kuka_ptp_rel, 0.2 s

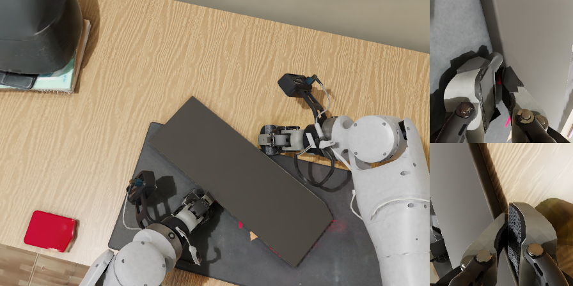R joints -41 -85 64 -45 -27 -20 71, 492 12 20, 1 77 -64, 41 -59 -70, 0. L joints 107 -84 -71 -114 21 36 -15, 351 90 16, 68 -31 -66, 51 -44 73, 0. Camera 223 44 873, 27 7 -96, 23 -97 0

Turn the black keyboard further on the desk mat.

R: PTP_REL {A1 1.45, A2 0.39, A3 0.15, A4 2.13, A5 0.35, A6 -1.08, A7 0.19}
L: PTP_REL {A1 0.98, A2 1.01, A3 -1.03, A4 0.76, A5 -0.86, A6 -2.56, A7 -0.28}
